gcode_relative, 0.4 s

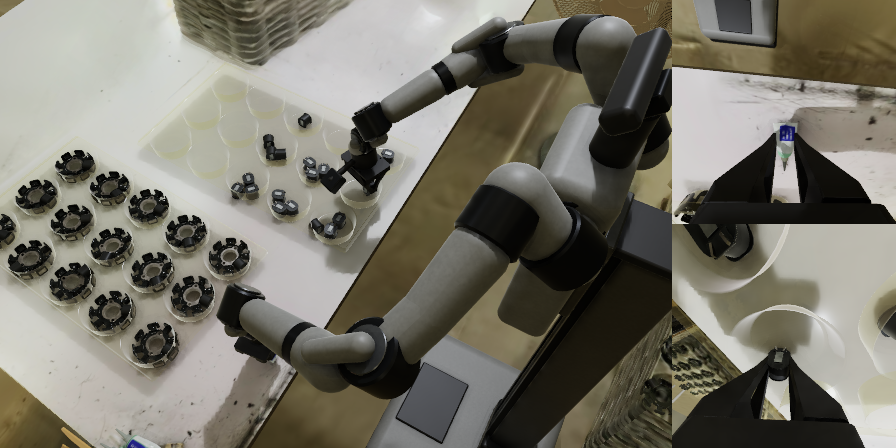R 403 -137 22, -15 -6 -99, 90 -42 -11, 23. L 389 319 16, -1 1 -100, -9 100 1, 21. Camera 42 666 1110, 28 -50 -82, -87 -49 0

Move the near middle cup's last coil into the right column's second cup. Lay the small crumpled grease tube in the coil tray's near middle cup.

T1 G91 G1 X3.7 Y-1.3 Z37.2 A0.0 B-0.2 C0.1 S0.0
T2 G91 G1 X1.4 Y-7.4 Z37.8 A0.0 B0.1 C0.1 S0.0
